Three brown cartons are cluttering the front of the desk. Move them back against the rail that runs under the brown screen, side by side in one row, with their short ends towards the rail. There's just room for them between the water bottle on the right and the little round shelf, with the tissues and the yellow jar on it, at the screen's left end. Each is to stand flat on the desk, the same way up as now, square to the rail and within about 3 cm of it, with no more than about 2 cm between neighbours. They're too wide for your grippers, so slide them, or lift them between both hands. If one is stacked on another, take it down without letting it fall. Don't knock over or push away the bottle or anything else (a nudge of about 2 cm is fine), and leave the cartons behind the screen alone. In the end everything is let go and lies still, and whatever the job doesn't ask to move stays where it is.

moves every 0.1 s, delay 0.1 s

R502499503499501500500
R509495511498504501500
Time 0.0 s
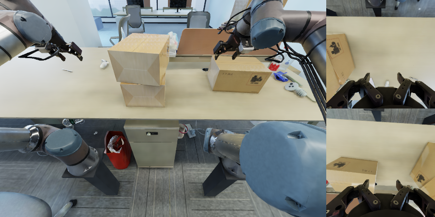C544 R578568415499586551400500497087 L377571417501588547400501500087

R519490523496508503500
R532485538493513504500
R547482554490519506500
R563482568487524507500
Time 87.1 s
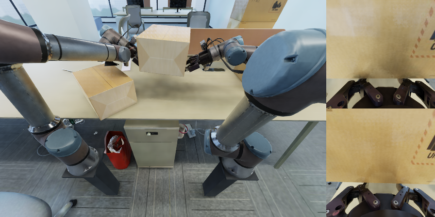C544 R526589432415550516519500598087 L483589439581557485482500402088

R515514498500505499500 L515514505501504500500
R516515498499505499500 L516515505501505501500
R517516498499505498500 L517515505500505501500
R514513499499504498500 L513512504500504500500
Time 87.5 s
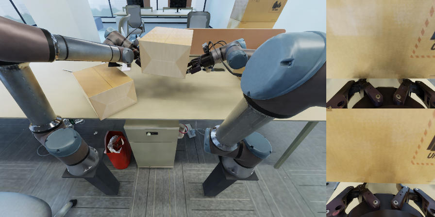C544 R530592431416550519522500597087 L487592440580557482478500402088

R514513498500504498500 L513513504500504501500
R514514498500504499500 L514514504500504500500
R515515498500504499500 L515515504500504501500
R515517498499505499500 L516517504500504501500
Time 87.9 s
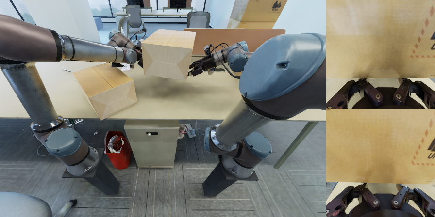C544 R533595431417552522526500597087 L490595441579558479475500403087

R512514498499504499500 L513513503500503501500
R513515498499504499500 L513514503500504501500
R513515498499504498500 L513515504500504501500
R514516498500504498500 L514516504501504501500
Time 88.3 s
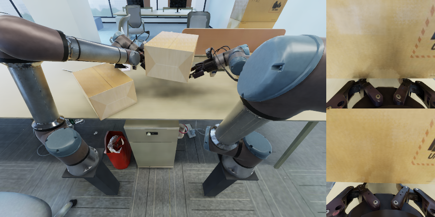C544 R536599430418552524529501596087 L493598442578558477472500404088

R515517498500504498500 L515517504501504501500
R512514498500503499500 L512514503501503501500
R512515498500503499500 L512515503501503501500
R513516498499503499500 L513516503500503502500
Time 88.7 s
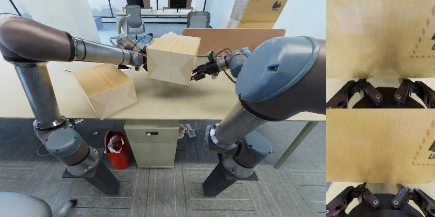C544 R539602430420553527532500595087 L497602443577559475469500405088

R514518497499504498500 L514517503500504502500
R514519497499504498500 L514518503500504502500
R512516497499503498500 L511515503500503501500
R512516498499503498500 L511516502501503501500
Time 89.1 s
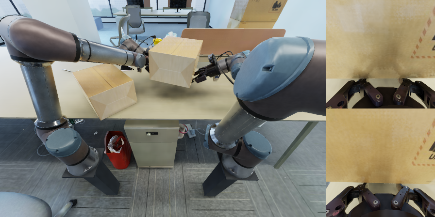C544 R542606429421555529534500594087 L500606443575560473466500406088

R512517498499503498500 L512516502501503501500
R513518498499503498500 L513518503501503502500
R514519497499503498500 L514519503501503502500
R511516498499503498500 L511516502
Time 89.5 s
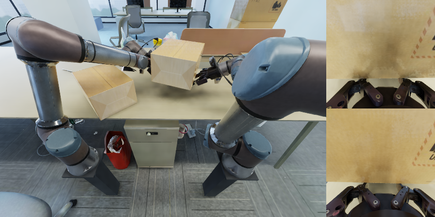C544 R545610429423556530537501593087 L503610444574561471464500407088

R511517498499502498500 L511516501
R511517498499502498500 L511517501
R513519498499502498500 L512518501501502501500
R513520498499502497500 L513520501
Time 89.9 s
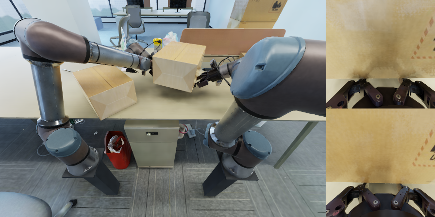C544 R548614428424558531538500592087 L505614444573562470462500407088

R511517498 L510516501
R511517498 L510517501
R511518498499501498500 L510517501501501501500
R512520498499501497500 L511519500
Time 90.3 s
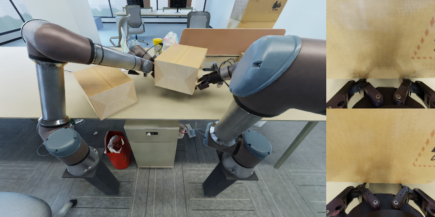C544 R550618428426559532539500592087 L508618445572562470461500408088

R513521497499501497500 L512520500501501502500
R511518498499501498500 L510517500
R511518498499501498500 L510517500
R511518498498501498500 L510518500
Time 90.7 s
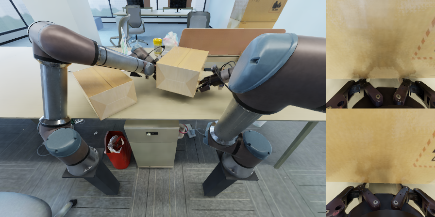C544 R553622428427561532540500592087 L511622445571563469460500408088

R511518498498501497500 L510517500
R511518498498501497500 L510517500500501501500
R511518498499501497500 L509517500
R509515498 L508514500
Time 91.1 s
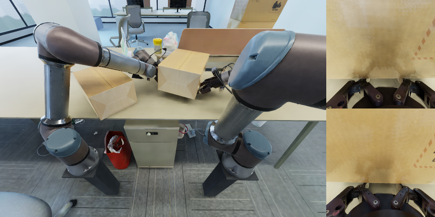C544 R555625427429563531541500591087 L513626445571564469460500408088

R508513499 L507512500
R507509497499501498500 L504509503501500502500
R506507495498500497500 L501506505502500503500
R507505494498500496500 L497504506502500504500
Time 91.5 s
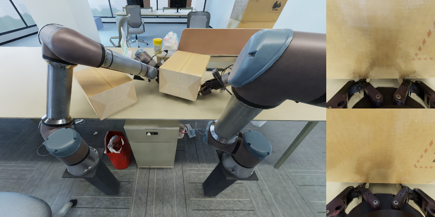C544 R557629427430564532541500591087 L515629445570564469459500409087

R507504494497500495500 L494503506502500505500
R508502494497500495500 L491502505502500505500
R510501495497500494500 L490501505503500506500
R510501495497500494500 L489500505503500506500
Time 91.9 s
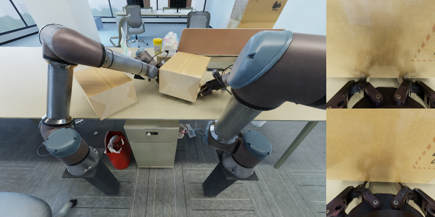C544 R559629425432567530541500591087 L514630446568567470459500409087

R511501495497500494500 L489499506504500506500
R511501495497500493500 L488499506503500506500
R511502495497500493500 L488499505503500506500
R510502496497500494500 L490499505503500506500
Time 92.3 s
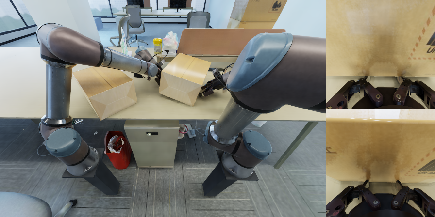C544 R562629424436572529541500591087 L511630447564572471459500409087

R509502496498500495500 L490499504503499505500
R508502496498500496500 L491499504502499504500
R508502496498500497500 L492498504502499503500
R507502496 L494498503
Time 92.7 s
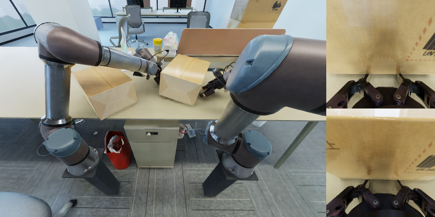C544 R563629423439574527541500591087 L509631448561575473459500409087

R507502497 L494498503
R507502497499500498500 L493500503501500502500
R506502497 L492501503
R506501497499500498500 L492501503501500503500
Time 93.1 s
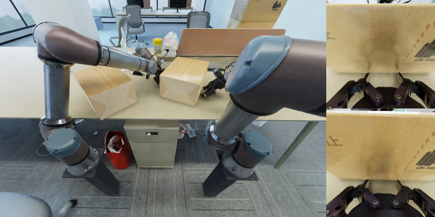C544 R565630423440575527541500591087 L508630448560575473459500409087

R506501497 L492501503
R505501497499500498500 L493501503
R505501498 L494501503
R505502498 L494500503
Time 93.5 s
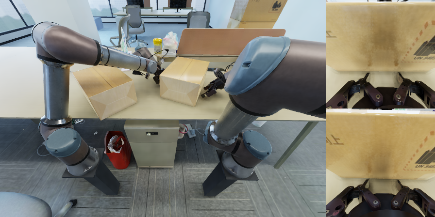C544 R566630422441576526541500591087 L507630449559576474459500409087

R505502498499500498500 L494500503501499502500
R505502498 L494500503
R505502497 L494500502
R505501497499500498500 L495500502501500502500
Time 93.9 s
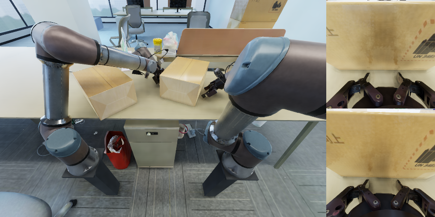C544 R567630422442577526541500591087 L506630450558577474459500409087

R505501497 L495501502
R505501498499500498500 L495501502
R505501498 L495500502501500502500
R505502498 L496500501
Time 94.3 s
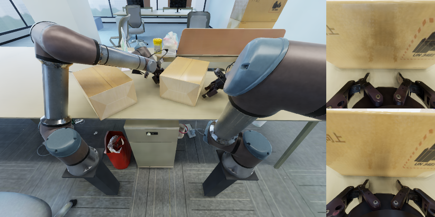C544 R568630421443578526541500591087 L505630450557578475459500409087

R504502498 L497500501
R503502499 L498500501
R502501499
R501501499
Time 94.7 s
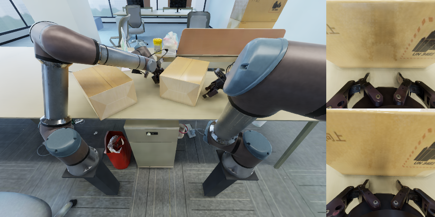C544 R568630421443578526541500591087 L504630450556579475459500409087

R501501499
hold
R501501499
R501501499
hold
R501495500 L498495499
R501489500 L497489500500498500500
R501483500 L496483500
R501479500 L496479500
R501477500 L496477500500497500500
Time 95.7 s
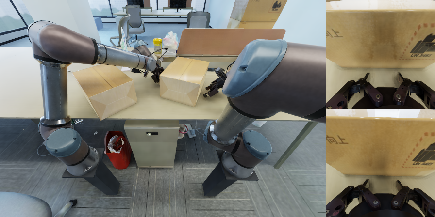C544 R569627421443578525541500591087 L503628450556579476460500408087

R501476500 L496476501
R501475500 L496475501
R501476500 L496476501500497500500
R501476500 L496476501
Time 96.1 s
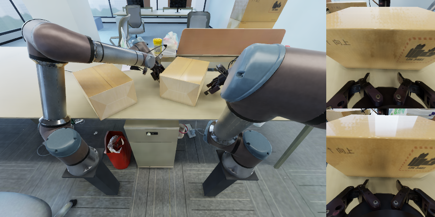C544 R569622421443578525541500591087 L502622450557579477462501408087

R501476500 L496476501
R501475500 L496476501500497500500
R501475500 L496475501
R501475500 L496475501500497500500
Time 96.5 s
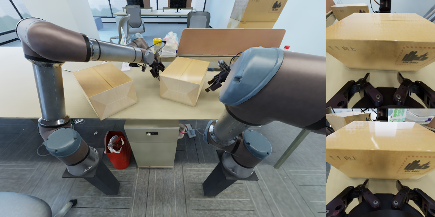C544 R569616421443578525541500591087 L501616451557579478464500407087

R501475500 L496475501
R501475500 L496475501500497500500
R501476500 L496476501
R501475500 L496476501500497500500
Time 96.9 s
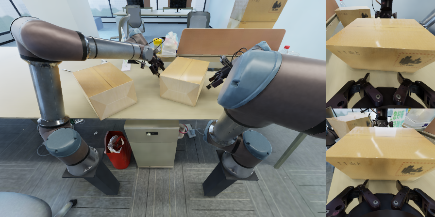C544 R570610421443578525541500591087 L500610451558579480466500406087

R501475500 L496476501
R501475500 L496476501500497500500
R501475500 L495475501
R501475500 L495475501500497500500
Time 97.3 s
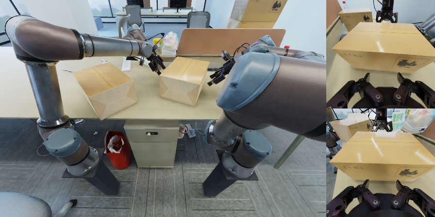C544 R570604420443578525541500591087 L499605451558579481468500405087

R501475500 L495475501
R501475500 L496475501500497499500
R501476500 L496476501
R501476500 L496476501500497499500
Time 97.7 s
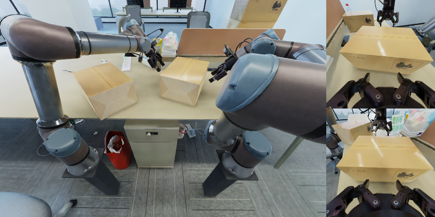C544 R570598420443578525541500591087 L498599451559579482470500405087

R501476500 L496476501
R501475500 L496475501500497500500
R501475500 L496475501
R501475500 L496475501
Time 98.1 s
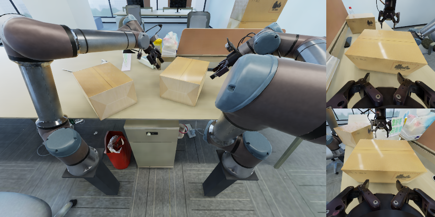C544 R570593420443578525541500591087 L497593451559579483472500404087

R501475500 L496475501500497500500
R501475500 L496475501
R501476500 L496476501
R500482500 L497482501
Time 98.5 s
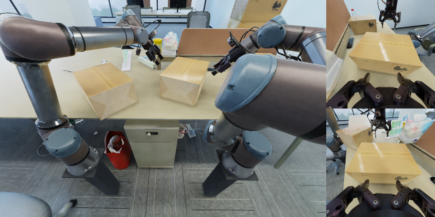C544 R571587420443578525541500591087 L496587451559579485474500403087

R500488500 L498488501
R500493500 L499493501
R500496500 L500496501
R500498500 L500498500
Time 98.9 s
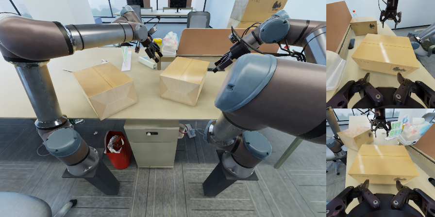C544 R571584420443578525541500591087 L495584452560579485475500403087

hold
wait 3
L490499500500497501500
L463493500500492503500
L421486497499485506500
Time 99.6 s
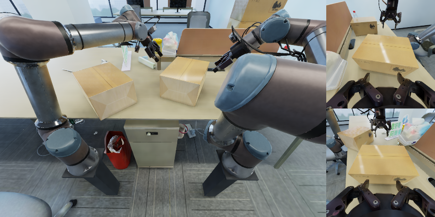C544 R571583420443578525541500591087 L494583452560579486476500403087

L373480489499476510500
L387483489499479509500
L355482475498473512500
L390488478498479509500
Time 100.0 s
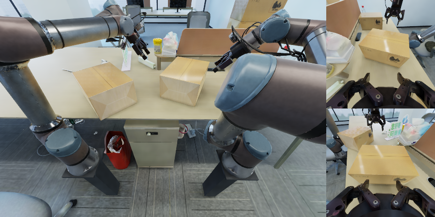C544 R571583420443578525541500591087 L468579450556583495493499400087

L359490459498472512500
L391494465498479509500
L362499443497471512500
L394501453498478509500
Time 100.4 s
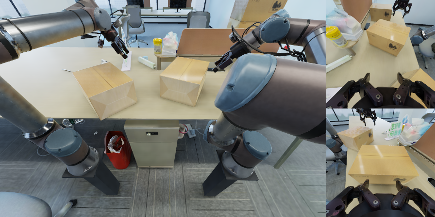C544 R571583420443578526541500591087 L441576443549587504511498401087

L370507430497471512500
L402508443497478509500
L385515422496472511500
L414513438497479508500
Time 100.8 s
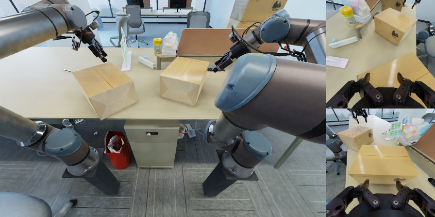C544 R571583420443578526541500591087 L410577427539591512535498406087

L404520421496474510500
L405525412496473510500
L426522428497478509500
L434524430497479508500
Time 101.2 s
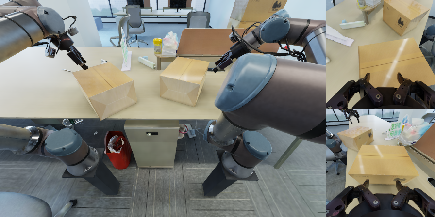C544 R571583420443578526541500591087 L387581408528594516554499416087

L451520445497484506500
L467515461498489504500
L480510475498493503500
L489506486499496502500
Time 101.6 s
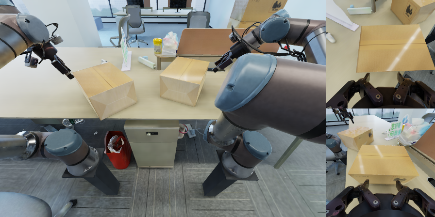C544 R571583420443578525541500591087 L376585396522596518564500423087

L495504493
L497503497
L499502499
hold
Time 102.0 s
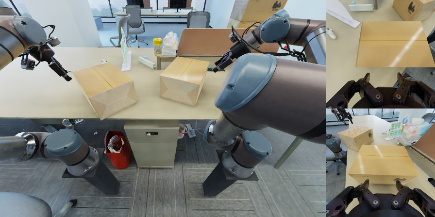C544 R571583420443578525541500591087 L375586394520596518565500424087

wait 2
R499499501498500499500
R495497503495499498500
R488494507490498495500
R480491513484496492500
R470490520480495488500
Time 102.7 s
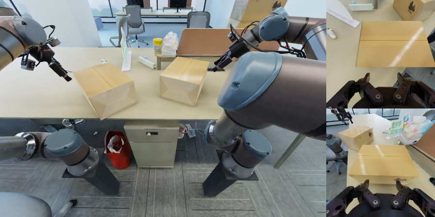C544 R569583421445581520540504592087 L375586394520596518565500424087

R459489528477495483500
R445491536476495477500
R430494543477495472500
R414499547481496469500
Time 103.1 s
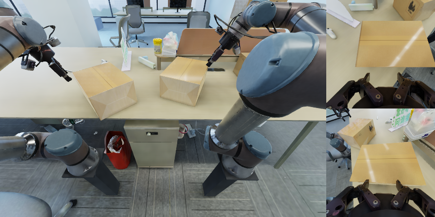C544 R559580427457590501537517591087 L375586394520596518565500424087

R398504548486497466500
R384509545492498466500
R406509533496498474500
R400511526500499475500
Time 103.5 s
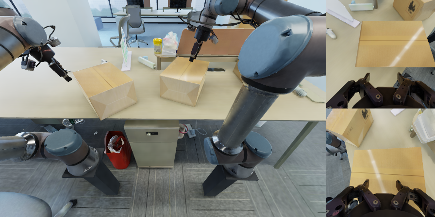C544 R536581439483598489540517590087 L375586394520596518565500424087

R399513518504499477500
R397515512506499479500
R404515507507499482500
R424512503506500486500
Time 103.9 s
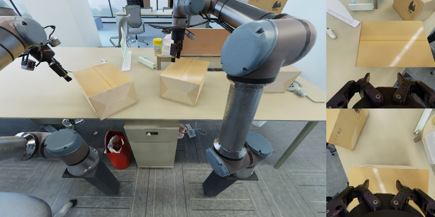C544 R512584443502600491541507591087 L375586394520596518565500424087

R448509501505500491500
R469505500503500495500
R484503500502500497500
R492502500
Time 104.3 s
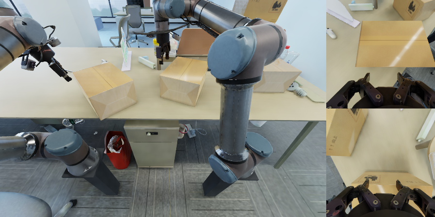C544 R500586443509599495541501591087 L375586394520596518565500424087

R497501500
hold
hold
hold
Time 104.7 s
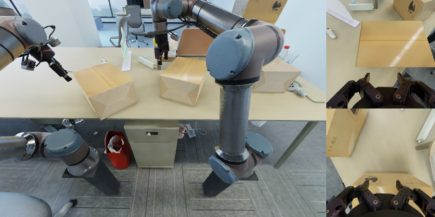C544 R499586443510599496541500591087 L375586395520596518565500424087

hold
R500506500 L501506500
R501512499 L501512501
R502518499 L502518501
R504521498 L503522501
R504522498 L503524502
R505523498 L503525502
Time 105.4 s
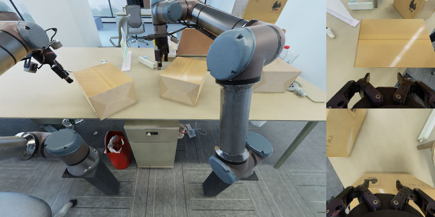C544 R500591443510599496541500591087 L376590395520596518565500424087

R505523498 L503525502
R506524498 L503525502
R505519498 L503521501
R508516497 L505518503
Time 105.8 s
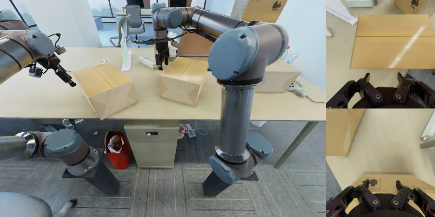C544 R500596442510599496541500591087 L376596395520596518565500424087

R511514496 L508515506
R513509494 L509511508
R514505493500499500500 L510507510500501499500
R514501493500498500500 L510504511
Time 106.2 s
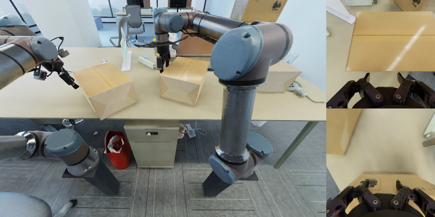C544 R503600441510599496541500591087 L378599397520596518565500424087

R514499492500497500500 L509501511500503499500
R515498491500496500500 L510500511501504498500
R516498491500496500500 L511498513501505498500
R516498490500495500500 L511498513501505498500
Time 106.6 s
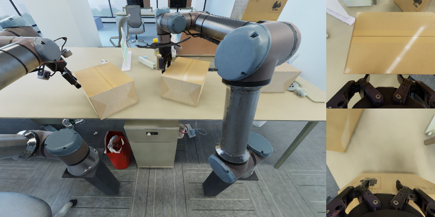C544 R505599440510599496539500592087 L380599399521596518564500423088

R516498490500495500500 L512498514501505498500
R517499490500495500500 L512499514501505498500
R517499490500495500500 L512499514501505498500
R517499490500496500500 L512500514501505498500
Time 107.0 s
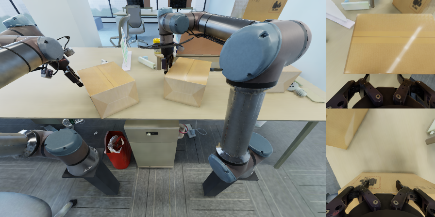C544 R509599437510599496535500594087 L382599403524595518560500420088

R517499491500496500500 L512500514501506498500
R518499491500496500500 L513500514501506498500
R518500491500495500500 L513500514501506498500
R519500490500495500500 L513500513501505498500
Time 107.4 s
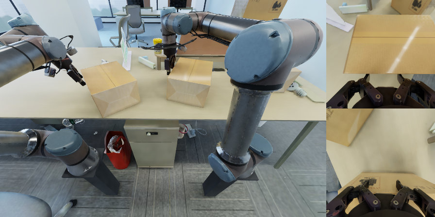C544 R513599435510599497531500595087 L385599406526595518557500418088

R519500490500495500500 L513499513501505498500
R520499490500495500500 L514499513501505498500
R521499490500494500500 L514499513501505498500
R522499490500494500500 L514500513501505498500
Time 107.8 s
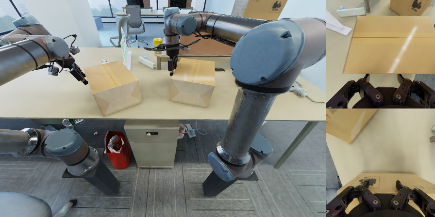C544 R517599432510599497527500596087 L388599409528594517553500415088

R522499489500494500500 L514500513501505498500
R523500489500494500500 L514500513501506498500
R524500489500494500500 L515500513501506498500
R519500492500495500500 L512499510501505498500
